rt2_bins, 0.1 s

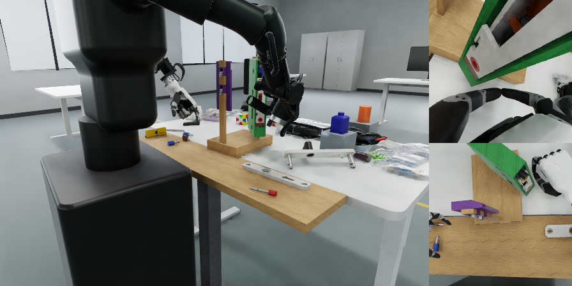R 488 -97 120, 14 66 -74, 81 36 47, 0, tips -3 126 200, -3 147 204, -13 120 143, -34 125 145, -52 130 146. L 284 144 122, -35 -67 -65, 90 -5 -43, 94, tips 10 77 206, 12 190 214, 20 120 144, 41 126 145, 59 131 145. Camera -231 -769 348, 55 78 -30, 81 -58 -1

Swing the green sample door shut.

0 123 131 128 126 127 130 255 128 128 128 128 128 128 128 128 128 128 128 128 128 128 128 128 128 128 128 128 128 20 128 128 128 128 128 128 128 128 128 128 128 128 128 128 128
